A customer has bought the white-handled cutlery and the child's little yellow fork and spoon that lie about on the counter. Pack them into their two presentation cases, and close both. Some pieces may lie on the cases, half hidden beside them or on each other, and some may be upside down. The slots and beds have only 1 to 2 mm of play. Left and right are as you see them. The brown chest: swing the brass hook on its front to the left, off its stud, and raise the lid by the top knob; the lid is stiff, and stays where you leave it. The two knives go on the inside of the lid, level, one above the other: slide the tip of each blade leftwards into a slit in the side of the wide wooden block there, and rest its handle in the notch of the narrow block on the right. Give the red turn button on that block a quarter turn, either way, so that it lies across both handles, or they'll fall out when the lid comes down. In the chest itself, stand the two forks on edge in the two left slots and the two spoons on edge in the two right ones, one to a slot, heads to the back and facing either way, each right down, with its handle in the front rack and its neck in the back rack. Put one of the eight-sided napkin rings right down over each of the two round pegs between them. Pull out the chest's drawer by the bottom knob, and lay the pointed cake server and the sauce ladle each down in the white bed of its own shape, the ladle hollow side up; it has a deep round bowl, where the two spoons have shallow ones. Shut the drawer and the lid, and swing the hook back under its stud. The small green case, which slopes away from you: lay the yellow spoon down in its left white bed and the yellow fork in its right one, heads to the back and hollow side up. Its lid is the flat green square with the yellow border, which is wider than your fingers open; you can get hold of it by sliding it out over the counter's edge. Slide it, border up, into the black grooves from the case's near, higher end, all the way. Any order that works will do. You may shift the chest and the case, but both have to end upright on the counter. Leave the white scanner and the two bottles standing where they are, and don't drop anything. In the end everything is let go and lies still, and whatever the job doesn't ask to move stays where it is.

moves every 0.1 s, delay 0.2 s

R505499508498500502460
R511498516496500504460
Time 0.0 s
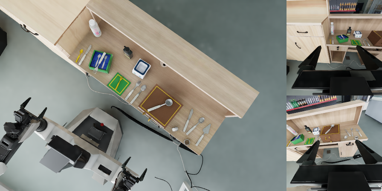C583 R497801193555518582581513443105 L352804275550509586586500450105

R520507534490500508460
R525516550485500511460
R526535558481501513471
R520546568480497513487
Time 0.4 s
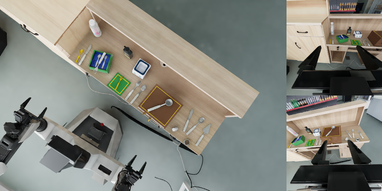C583 R504799203556524580579515440043 L352804275550509586586500450105

R518562567478498512500
R516575566477499511500
R509589561476499511500
R503600556476499510500
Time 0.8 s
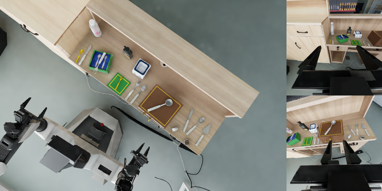C583 R509809221550540577579514440031 L352804275550509586586500450105

R497609547476499509500
R492616539476499507500
R493615536477499506500
R495613535479498505500
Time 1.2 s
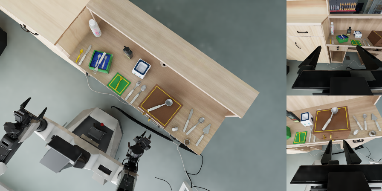C583 R511830236547555569578510439030 L352804275550509586586500450105

R501598532482499503500
R506581527484500503500
R505554517489500502500
R504527508494500500500
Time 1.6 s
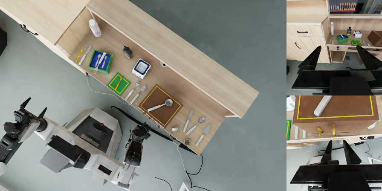C583 R510859248543569558579502439030 L352804275550509586586500450105

R503509503
R503502502
R503500500
R502499500
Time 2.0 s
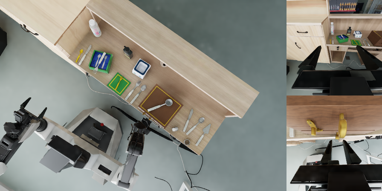C583 R511866251543572555579499439030 L352804275550509586586500450105

R502499500
R502499500
hold
hold
hold
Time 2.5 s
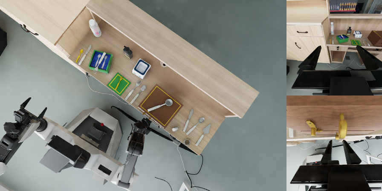C583 R511866251543572555579499439030 L352804275550509586586500450105

R504502503501501499500
R507506506502502499500
R507510508
R507513507500501500500
R505511506
R504510504
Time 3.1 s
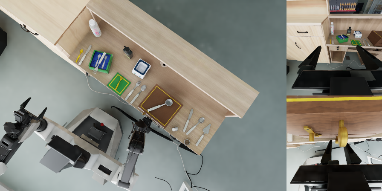C583 R514868254545570556578499438030 L352804275550509586586500450105

R501506502500500500470
R500503500500500500470
R499502500500500500484
R500501499500500500489
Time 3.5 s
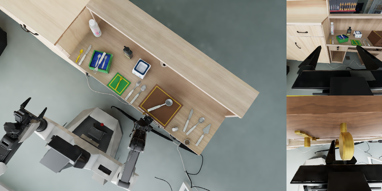C583 R515870255545570556578499437012 L352804275550509586586500450105

R500501499500500500489
R500501499500500500489
R492501492497500503490
R485501485495499505490
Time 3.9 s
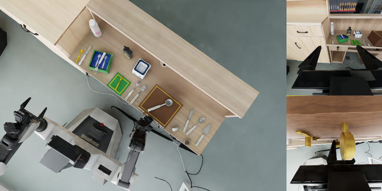C583 R515870255545569556578499438012 L352804275550509586586500450105

R477501473492499507490
R472501467490499509490
R469500464488499509490
R469500464488499509490
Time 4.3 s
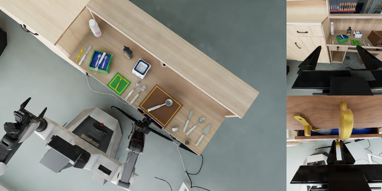C583 R509870248540577550578500437012 L352804275550509586586500450105

R469500464489499509490
R470500465489499509490
R471500466489498509490
R472500467490498508490
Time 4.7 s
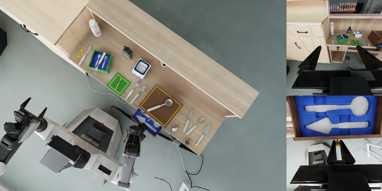C583 R498871235531587538577500437012 L352804275550509586586500450105

R478500475494499506490
R484500482496499504490
R490500490498499503490
R494500494
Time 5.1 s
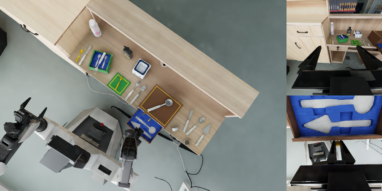C583 R491871225525592530578500437012 L352804275550509586586500450105

R496500497
R496500497
R496501497
R496501497
R497500498
R498500499
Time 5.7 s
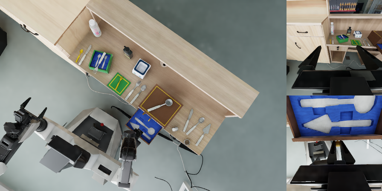C583 R490871224524592530578500437012 L352804275550509586586500450105

hold
hold
R499500500500500500515
R499500500500500500515
R500500500500499500511
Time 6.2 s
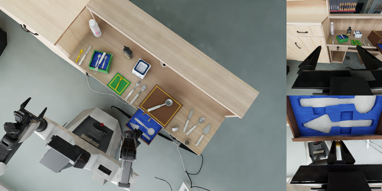C583 R490871224523593529578501437014 L352804275550509586586500450105

R503499502
R503499501
R502499501
hold
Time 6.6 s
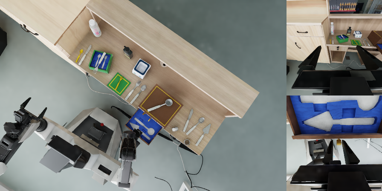C583 R489871224522593529579501438025 L352804275550509586586500450105

R500490498
R497481495
R504464506502506499500
R511451516503510499500
R525443538506515500500
R534444548505519500500
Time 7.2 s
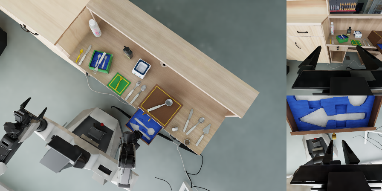C583 R490862221524595522574496433025 L352804275550509586586500450105

R539453557504518500512
R537463557502515500512
R536472558500514501506
R534477559499512500500
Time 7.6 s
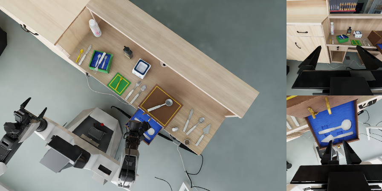C583 R503842241528594519556500417036 L352804275550509586586500450105

R531481557499511500500
R528485553499510501500
R522499541499508501500
R518510532499506500500
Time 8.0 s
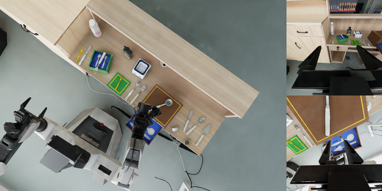C583 R515831263530594515542500409036 L352804275550509586586500450105

R509519515497503500500
R503521506
R499513499
R500505499
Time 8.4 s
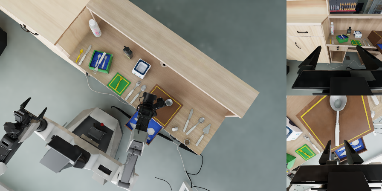C583 R519835271531594513538500407036 L352804275550509586586500450105

hold
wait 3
R500509499500500501500
R501517499
R501522497500500501500
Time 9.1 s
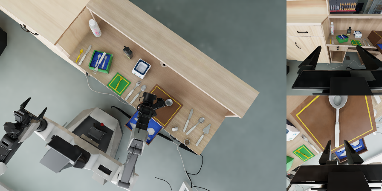C583 R519837272531594513537500407036 L352804275550509586586500450105

R501523498
R501518498
R500514499
R499508500
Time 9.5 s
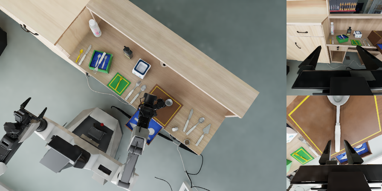C583 R520844271531594513537500407036 L352804275550509586586500450105

R499503500
R499502500500499502463
R499502500500499502463
R499502499500500501478
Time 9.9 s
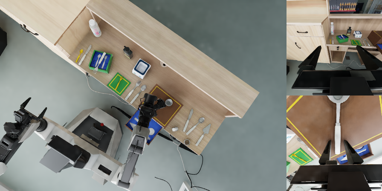C583 R520846271531594513537501407022 L352804275550509586586500450105

R499502500500500500486
R499502500500500500486
R499502500500500500486
R500490499
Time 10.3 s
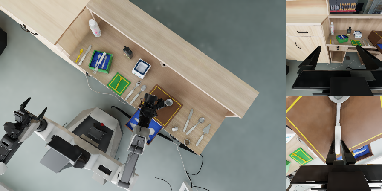C583 R520846271530594513537501407015 L352804275550509586586500450105

R500479499
R485471488500518500490
R470469478501536500490
R457474470501542500490
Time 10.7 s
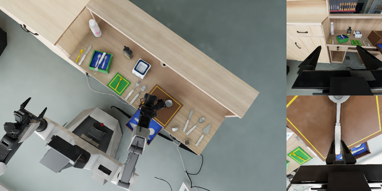C583 R519843267530595506524499403015 L352804275550509586586500450105

R455479468501546499490
R459506469500541499490
R464531474500535499490
R476548480498521501490
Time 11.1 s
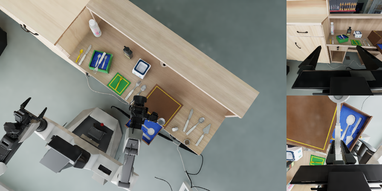C583 R503838255529595488458501409015 L352804275550509586586500450105

R487556488497508502490
R495550493498505501490
R499542493498503500490
R501528496
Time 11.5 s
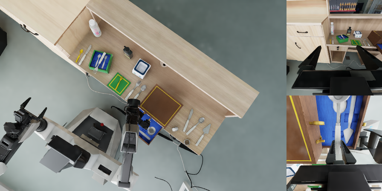C583 R496857250524595481440499420015 L352804275550509586586500450105

R501517497
R501507499
hold
R501498501
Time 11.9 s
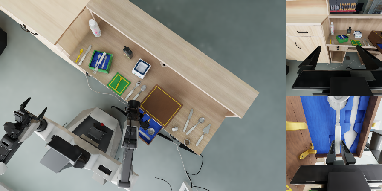C583 R496867248523595479439498421015 L352804275550509586586500450105

R501497501
R501497501
R500498501
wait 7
R501503500501501499490
R502505501501501498490
R502506499
R500506499
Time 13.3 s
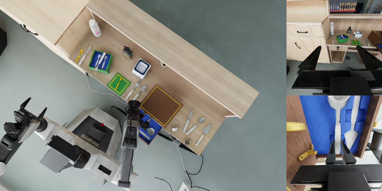C583 R497867249524595480438500422016 L352804275550509586586500450105

R500505498
R500503499
R500502499
R500502499
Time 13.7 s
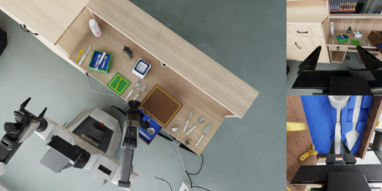C583 R497867249525595481438501422016 L352804275550509586586500450105

R500502499
R501502498
R501502499
hold
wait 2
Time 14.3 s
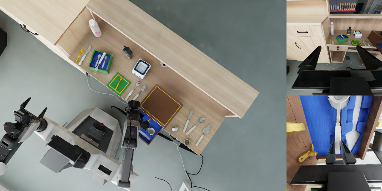C583 R497868249525595481438500422016 L352804275550509586586500450105

hold
R499503498
R498506496498499501490
R499504496
R499502498
hold
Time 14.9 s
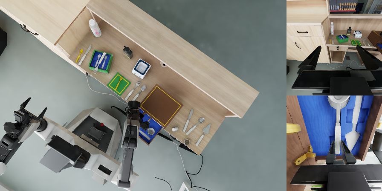C583 R497869248525595480438500421016 L352804275550509586586500450105

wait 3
R500500501
R500499501
R499501502
R499504501
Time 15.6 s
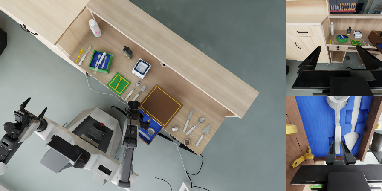C583 R496869248525595479438499421016 L352804275550509586586500450105

R500505501
R501505501
R500505500
R500506500
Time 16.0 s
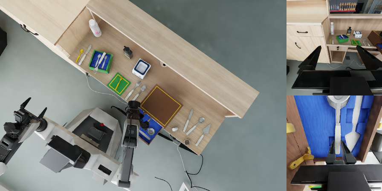C583 R496870248525595479439498421016 L352804275550509586586500450105

R500504500
R500503500
hold
hold
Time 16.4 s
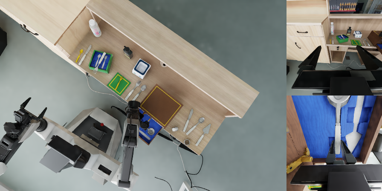C583 R496871248525595479439499421016 L352804275550509586586500450105

hold
hold
R500501500501500500514
R500501500500500500508
R500501501500500500505
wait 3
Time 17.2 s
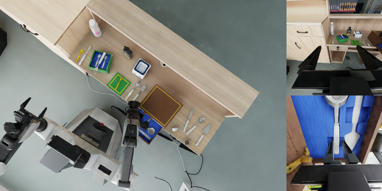C583 R496872248525595479439499421023 L352804275550509586586500450105

R498494501
R497488502
R497486502
R498485503
R500479499
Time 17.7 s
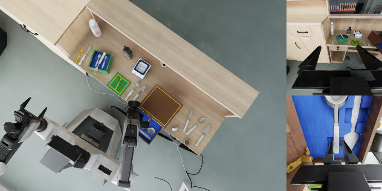C583 R496871248525594478438498421023 L352804275550509586586500450105

R502472497502499501500
R517468478504494504500
R532467458505490507500
R551468448506489509513
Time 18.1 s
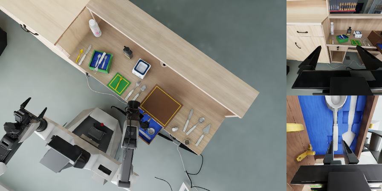C583 R497865245523595481444496417023 L352804275550509586586500450105

R560470453508487510513
R570478462512484509507
R575486470514482508500
R579491472515481502500
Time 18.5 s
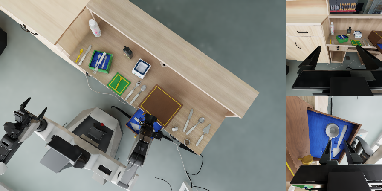C583 R518857229509599494471496404035 L352804275550509586586500450105

R580495474516480498500
R579496474516478493500
R579498472515477489500
R577498472514476484500
